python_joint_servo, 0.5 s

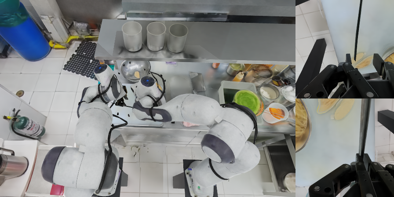R joints 29 3 18 -133 9 144 -41, 365 107 180, 2 17 -98, -98 18 1, 8. L joints 23 -25 -31 -150 -32 123 112, 385 191 229, -4 -24 -97, 98 -18 1, 43. Camera -97 39 1218, 46 1 -89, 3 -100 1
right.servo_j([0.505, 0.060, 0.310, -2.327, 0.150, 2.519, -0.718])
right.gripper.move(0.008)
left.servo_j([0.394, -0.444, -0.534, -2.612, -0.564, 2.139, 1.963])
left.gripper.move(0.043)

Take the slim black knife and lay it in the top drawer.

right.servo_j([0.505, 0.060, 0.310, -2.327, 0.150, 2.519, -0.716])
right.gripper.move(0.000)
left.servo_j([0.395, -0.449, -0.534, -2.620, -0.563, 2.136, 1.961])
left.gripper.move(0.044)
